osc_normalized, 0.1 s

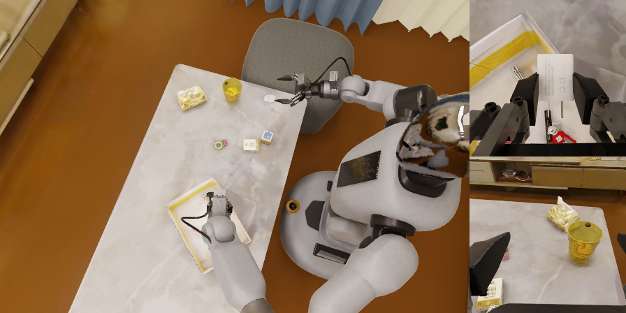R 381 -352 264, 95 14 -28, 14 -99 -1, 98. L 469 131 174, 16 -48 -86, -96 -26 -3, 32. Camera 361 324 1360, 8 -30 -95, -96 -29 1

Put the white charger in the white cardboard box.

[0.000, 0.000, 0.000, 0.000, 0.000, 0.000, -1.00, 0.025, 0.068, -0.054, 0.034, -0.002, -0.020, 1.00]
